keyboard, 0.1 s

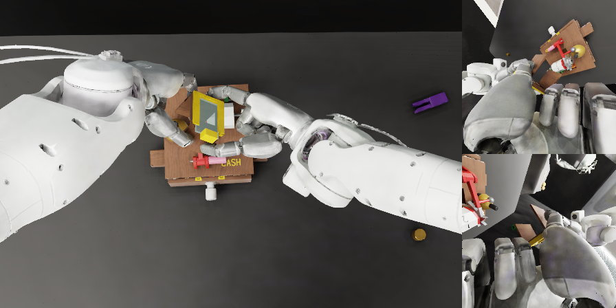R -32 802 228, -90 41 -16, 2 -33 -95, 72, tips -59 -52 198, -56 -135 198, -23 -75 100, -5 -78 94, 15 -85 83. L -73 779 234, 23 93 -29, -1 30 95, 60, tips -49 64 199, -48 136 199, -17 77 102, 2 78 96, 21 80 84. Camera 1026, 0 97 23, 100 0 0

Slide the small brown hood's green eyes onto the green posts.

R> i1 x38 thumb 2 -6 0 index 2 5 0 L> x44
